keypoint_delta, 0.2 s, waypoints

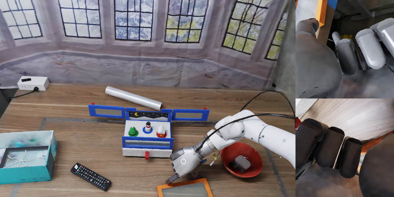R 156 902 508, -4 96 28, 98 -1 17, 91, tips -64 -109 235, -61 -221 235, -17 -140 136, 2 -141 135, 18 -144 125. L 73 914 300, 84 0 54, -1 100 0, 31, tips -60 144 228, -59 184 227, -28 144 137, -6 148 132, 11 151 128. Camera 918, 2 69 72, 100 -3 0

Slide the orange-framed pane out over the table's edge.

R501505462495500489501500503t500499500i500500500 L501501500500504499500495499t500501500i500500500m500500500l500500500
